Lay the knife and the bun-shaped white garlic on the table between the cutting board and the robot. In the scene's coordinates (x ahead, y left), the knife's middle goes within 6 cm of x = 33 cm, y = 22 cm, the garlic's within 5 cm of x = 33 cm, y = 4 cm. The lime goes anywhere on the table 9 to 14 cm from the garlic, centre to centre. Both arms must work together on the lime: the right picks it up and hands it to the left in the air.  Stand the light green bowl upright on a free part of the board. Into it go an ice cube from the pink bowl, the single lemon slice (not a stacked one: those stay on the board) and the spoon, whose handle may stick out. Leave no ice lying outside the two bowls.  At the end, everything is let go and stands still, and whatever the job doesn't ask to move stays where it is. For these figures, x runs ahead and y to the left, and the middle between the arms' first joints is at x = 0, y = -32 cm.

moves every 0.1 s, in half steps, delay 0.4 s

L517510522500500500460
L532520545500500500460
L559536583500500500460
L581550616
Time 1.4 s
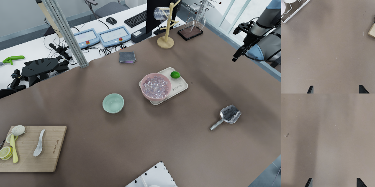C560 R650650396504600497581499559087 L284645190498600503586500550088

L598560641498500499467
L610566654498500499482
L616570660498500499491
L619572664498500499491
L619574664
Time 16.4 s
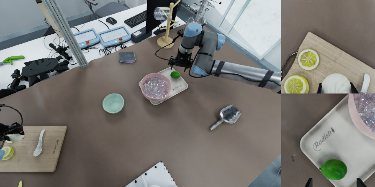C560 R565681397500600500403500523087 L338679283500600500586500551056

R500530500 L678498352
R500516500500500500476 L678496352
R500508500500500500476 L678496352
R500502500500500500476 L670522360
L660548369
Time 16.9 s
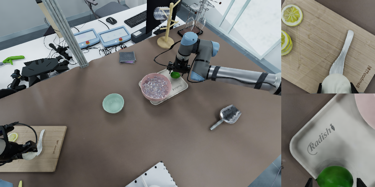C560 R565692397500600500403500524087 L364679262500600500586500551056

R500498500500500500487 L620578402
R500498500500500500491 L583598433
R500482500500500500460 L547592462
R500464500500500500460 L523580479
R500432500500500500460 L512556490
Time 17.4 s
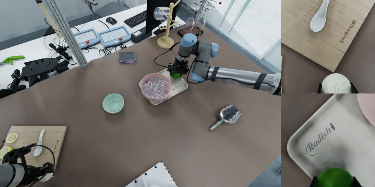C560 R565694397500600500403500524072 L390682240500600500586500551056

R502402501 L505534496
R502396501 L504518501500500500523
R502396501 L502510501500500500523
R502422501 L502506501500500500523
R502448501 L502504501500500500523
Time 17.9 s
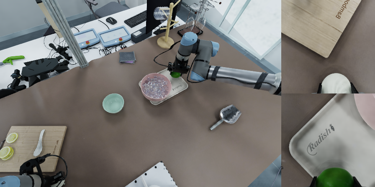C560 R564691397500600500403500524072 L397694234500600500586500551056

R502470501 L502502501500500500517
R502484501
R502490499
R502494499
R502496499
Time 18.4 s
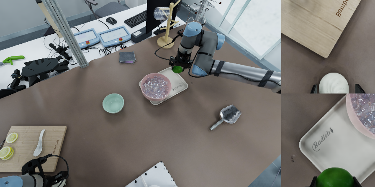C560 R564678397500600500403500524072 L398695234500600500586500551078

hold
hold
hold
hold
R500466500 L500472500
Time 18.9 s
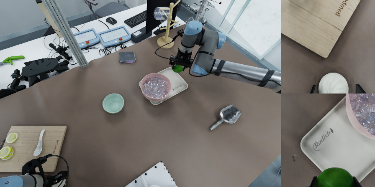C560 R565677397500600500403500524072 L398695234500600500586500551078

R500432500 L500444500
R482386488 L505396511506500490500
R464352475 L506358521511500480500
R419366442498500501490 L519344553519500465500
R382390415497502503490 L532340582526500453500
R352428390488510510490 L546354618532500445500
R331458373480518516490 L555368642537502440500
R319478362472524520490 L562380659538502437500
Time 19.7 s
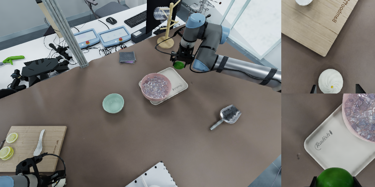C560 R562663395500600500403500525072 L399683236505600503586495551078

R314488357469528523490 L562388667540502437500
R310494357465530524490 L563392671540502435500
R312498356465532524490 L563394671540502435500
R310498357463532525490 L563396669538502437500
R312498356463532525490 L562398665536502438500
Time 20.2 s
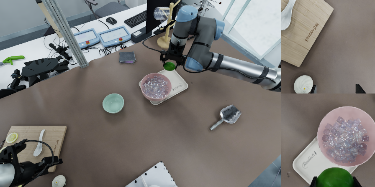C560 R539654378493599492405496532072 L407663256534592520579460547078

R310498357463532525490 L553410643532502445500
R311498354463532525490 L543424621527500455500
R311498354463532525490 L529446581518500468500
R311498354463532525490 L516464549511500480500
R311498354463532525490 L508480527507500490500
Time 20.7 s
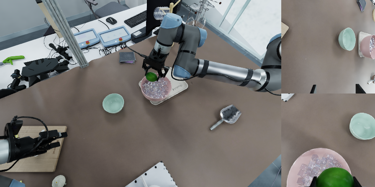C560 R513653359478595478412491547072 L416650279559572536562431537078

R311496354464532527490 L504488513503500495500
R310496357464532527490 L500494506
R310496357464532527490 L499496502
R310496357464532527490
R309496355464532527490
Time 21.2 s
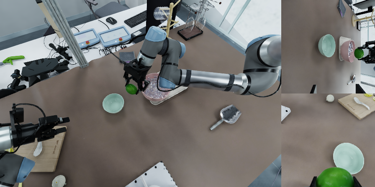C560 R484653338461586467423490563072 L420642291570558541550419530078

R312496356463532525490
R314494357463530525490
R337496374467526522490
R359496390472524520490
R403496422481516514490
